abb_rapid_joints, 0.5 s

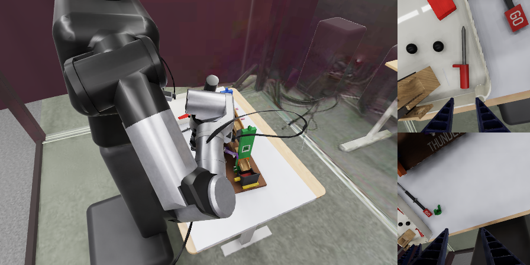R joints -19 -47 41 -137 -48 85 9, 187 -80 171, 6 33 -94, -54 -78 -31, 43. L joints -33 63 -99 -136 4 79 5, 106 241 68, 22 8 -97, -31 -94 -15, 29. Camera -19 -605 821, 26 64 -72, 92 -38 0
T_ROB_R: MoveAbsJ [-18.7,-47.1,41.1,-137.5,-48.3,84.6,9.3], vmax, fine, tool0;
T_ROB_R: g_MoveTo 42.5;
T_ROB_L: MoveAbsJ [-33.0,63.2,-99.3,-136.1,4.1,79.3,4.6], vmax, fine, tool0;
T_ROB_L: g_MoveTo 29.0;

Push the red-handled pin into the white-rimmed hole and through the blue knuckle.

T_ROB_L: MoveAbsJ [-32.7,62.9,-99.4,-135.7,4.1,79.5,4.6], vmax, fine, tool0;
T_ROB_L: g_MoveTo 29.2;
